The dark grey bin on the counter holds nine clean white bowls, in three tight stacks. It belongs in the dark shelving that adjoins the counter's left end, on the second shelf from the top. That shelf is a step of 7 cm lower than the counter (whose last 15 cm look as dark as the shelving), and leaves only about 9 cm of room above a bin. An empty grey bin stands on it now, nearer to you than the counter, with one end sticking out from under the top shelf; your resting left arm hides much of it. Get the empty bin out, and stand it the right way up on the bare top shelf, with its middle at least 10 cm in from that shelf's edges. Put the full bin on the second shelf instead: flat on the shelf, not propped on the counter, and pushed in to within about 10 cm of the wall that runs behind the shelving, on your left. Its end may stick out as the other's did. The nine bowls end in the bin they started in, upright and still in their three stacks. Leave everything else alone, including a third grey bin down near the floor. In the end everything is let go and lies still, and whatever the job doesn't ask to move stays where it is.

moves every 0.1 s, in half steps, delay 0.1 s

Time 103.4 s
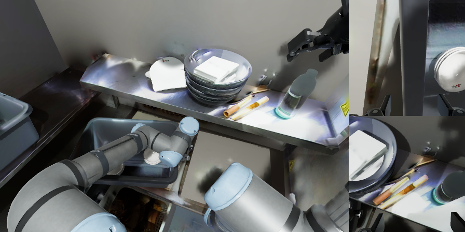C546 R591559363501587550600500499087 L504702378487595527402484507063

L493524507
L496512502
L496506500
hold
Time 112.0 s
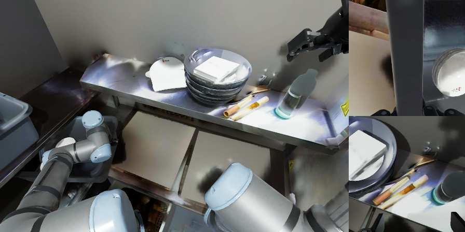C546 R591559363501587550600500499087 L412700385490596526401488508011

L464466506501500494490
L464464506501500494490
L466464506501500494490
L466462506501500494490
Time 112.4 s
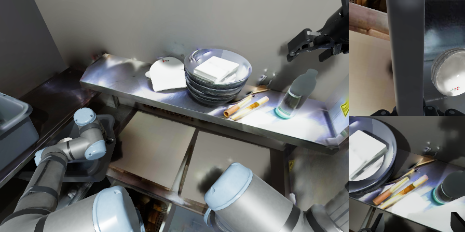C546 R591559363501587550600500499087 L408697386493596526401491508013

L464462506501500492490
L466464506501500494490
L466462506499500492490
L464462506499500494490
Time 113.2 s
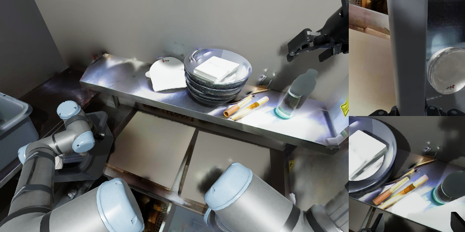C546 R591559363501587550600500499087 L400690386499597525400497508017

L463496496
L461500496502498504490
L461504494
L457508493503498506490
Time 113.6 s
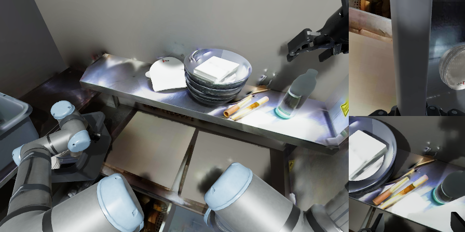C546 R591559363501587550600500499087 L396690385499597525400497508017

L461508492503498506490
L461508490503498506490
L458510489501500506490
L456510487501500506490
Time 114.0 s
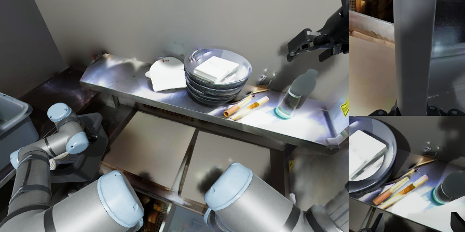C546 R591559363501587550600500499087 L392692384498597526400496507017

L456510485501500506490
L456510483
L456508481
L455508479500500504490
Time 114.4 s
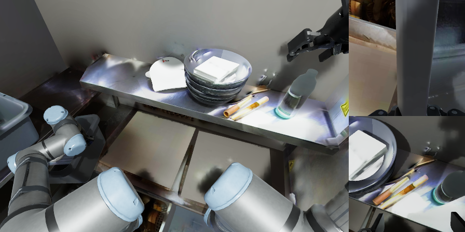C546 R591559363501587550600500499087 L387693382496597526400494507017

L455508477
L461504478
L463504476502502504490
L463502474
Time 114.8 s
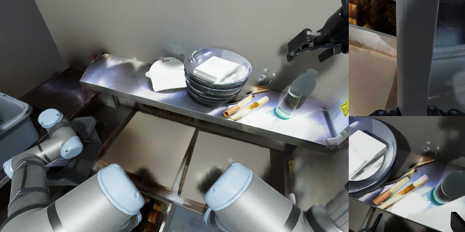C546 R591559363501587550600500499087 L382695379496597525400494507016

L462502470
L462500468502502504490
L462500468
L464500470500502504490
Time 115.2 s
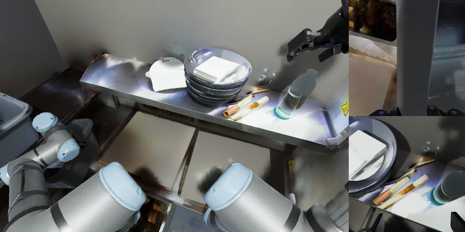C546 R591559363501587550600500499087 L378696375495596526401493508016

L468500467500504504490
L470498465
L469498461
L471496459500504504490
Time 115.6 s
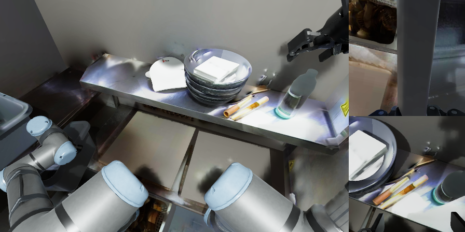C546 R591559363501587550600500499087 L375696371495596526401492510016

L471496459
L471496459502504504490
L471496459502504502490
L476496466
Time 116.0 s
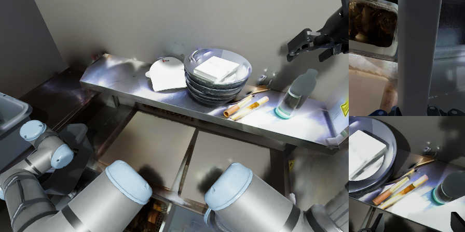C546 R591559363501587550600500499087 L372696366494596526401491511017

L476496466500504502490
L476496464
L476498462500504502490
L473498461500504502490
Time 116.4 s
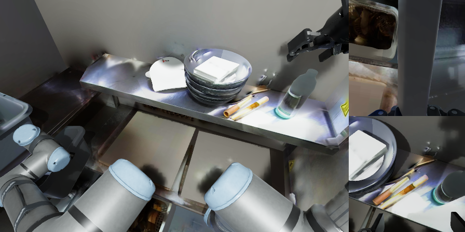C546 R591559363501587550600500499087 L369697362495596526401491513017

L473498459500506502490
L473496459502506502490
L473496457502506502490
L478496466
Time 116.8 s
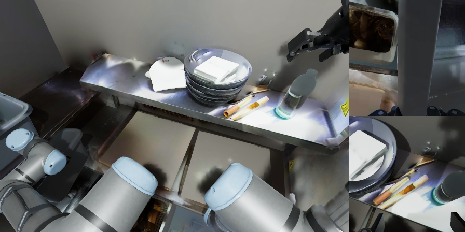C546 R591559363501587550600500499087 L366697357495596527402491515017

L478496466
L478496466500504504490
L478496462500506504490
L475496460500506502490
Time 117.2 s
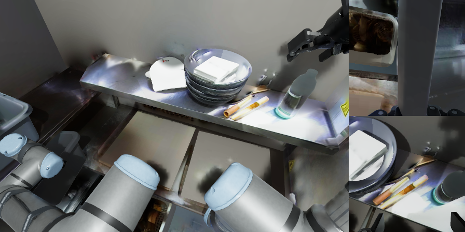C546 R591559363501587550600500499087 L364697353496596527402491517017

L475496458500506502490
L475496457500506502490
L478496462
L478496462500506502490
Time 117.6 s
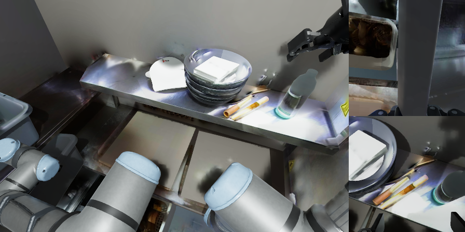C546 R591559363501587550600500499087 L361697348496596527402490520017

L478496462500506502490
L477498460500508502490
L477498456500508502490
L477498456500508502490
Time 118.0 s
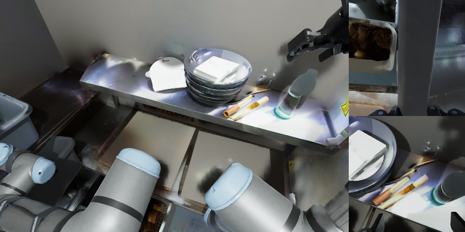C546 R591559363501587550600500499087 L359697343497596527403490522017

L477496456500508502490
L477506460500508502490
L480514464502508502490
L480524468502508504490
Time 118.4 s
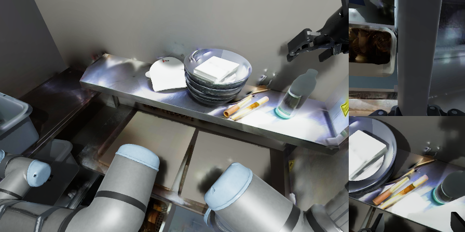C546 R591559363501587550600500499087 L356698338497596527404490526017

L483530472502508504490
L483530474502508504490
L486534481500506504490
L489538487500506504490
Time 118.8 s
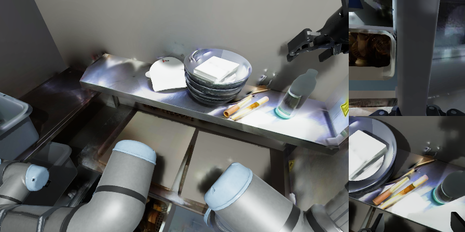C546 R591559363501587550600500499087 L355702334498596528405489529015

L491540493500504504490
L494540497
L494538499500502504490
L494534501500502504490
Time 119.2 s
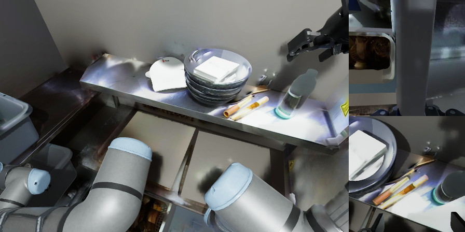C546 R591559363501587550600500499087 L354707333497596528405488530013

L494528501
L494526503502502504490
L496524502
L496522502
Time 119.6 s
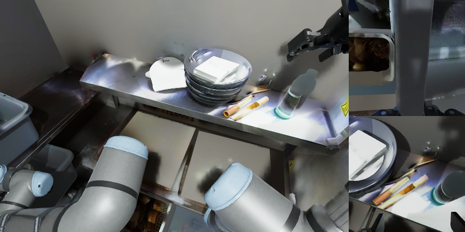C546 R591559363501587550600500499087 L354711333496596528406487531012

L496520502502502504490
L496516502
L496514500
L496512500
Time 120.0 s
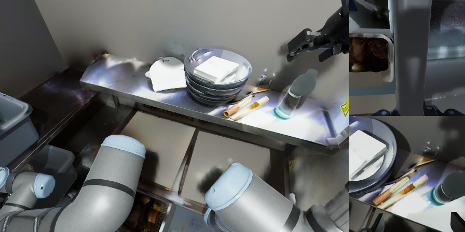C546 R591559363501587550600500499087 L354714333496596529406486532011

L496512500
L496512500500502502490
L496510502
L496508502
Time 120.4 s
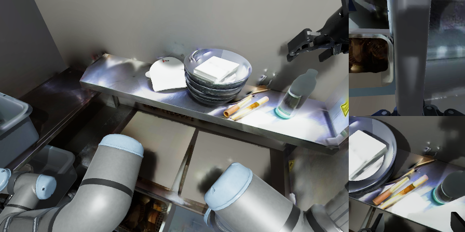C546 R591559363501587550600500499087 L354715333496596529406486532010

L496508502
L496506502
L496506502
L496506502
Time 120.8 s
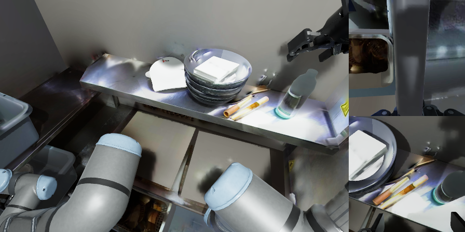C546 R591559363501587550600500499087 L354716333496596529406486532010

L496506500
L496506500500502504490
L496506500
L496506500
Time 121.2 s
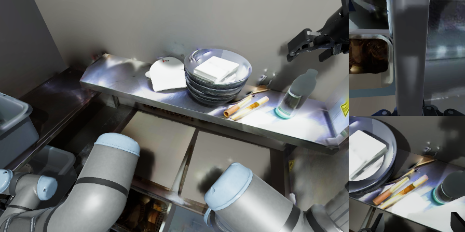C546 R591559363501587550600500499087 L354718333496596529407486533010

L496504500
L496504500
L496502502
hold
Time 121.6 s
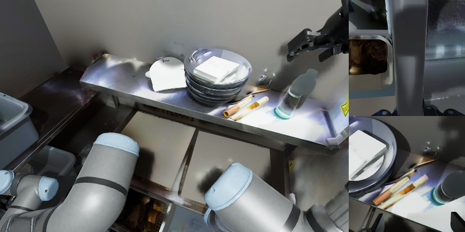C546 R591559363501587550600500499087 L354718333495596529407485533010

hold
hold
hold
hold
L498494500500500500540
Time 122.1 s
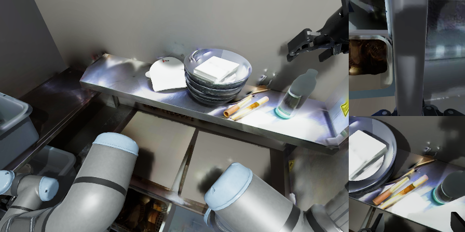C546 R591559363501587550600500499087 L354719334495595529407485533010

L498490498500500500540
L499480494500500500540
L501468490500500500540
L502462486500500500540
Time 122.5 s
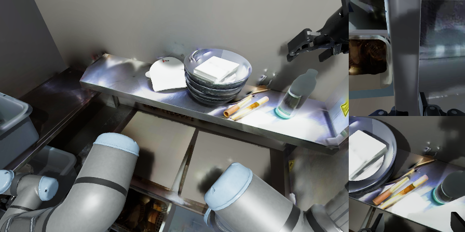C546 R591559363501587550600500499087 L353717334494595529407484533030

L504460485500500500533
L504458483500500500519
L504456483500500500513
L504454483500500498510
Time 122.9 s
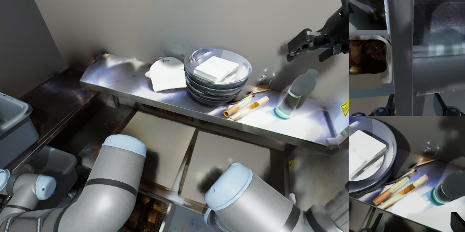C546 R591559363501587550600500499087 L353712332494595530407484533060

L506454483
L506454483
L506454483
L506454483
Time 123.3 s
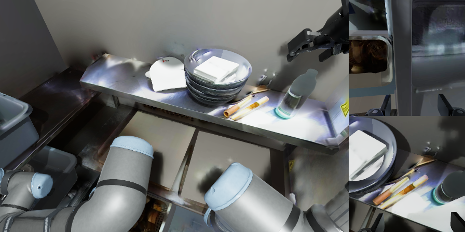C546 R591559363501587550600500499087 L354706330494595530407484533063

L504454483
L504454483
L504454483
L504460485
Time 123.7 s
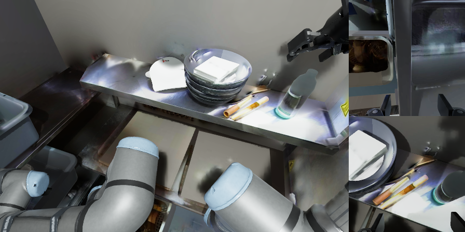C546 R591559363501587550600500499087 L354701328494595530407484533063

L505470489
L505482491
L504490496
L504496496
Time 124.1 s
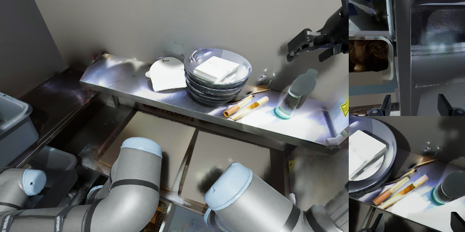C546 R591559363501587550600500499087 L354697327494595530407484533063

L502498498
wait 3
L504502498
L504502498
hold
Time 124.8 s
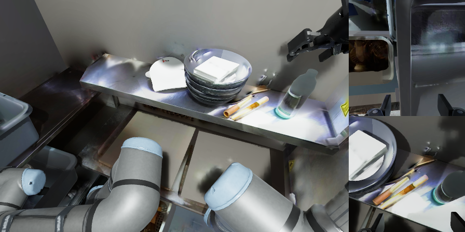C546 R591559363501587550600500499087 L354697327495595529407484533063

hold
hold
hold
hold
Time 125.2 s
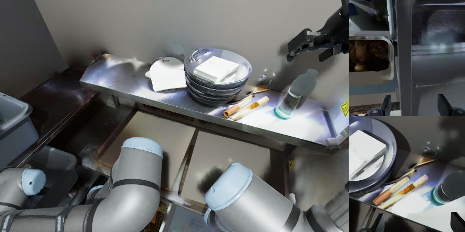C546 R591559363501587550600500499087 L354697327495595529407485533063

hold
hold
hold
hold
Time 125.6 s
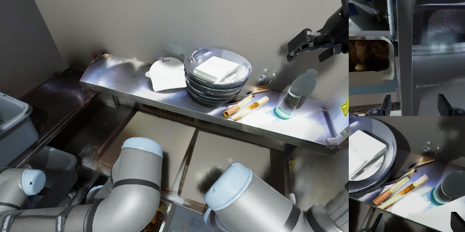C546 R591559363501587550600500499087 L355697327495595529407485533063

hold
hold
hold
hold
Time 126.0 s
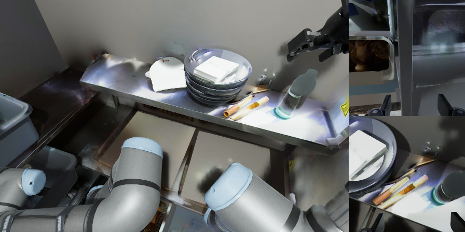C546 R591559363501587550600500499087 L355697327495595529407485533063

done
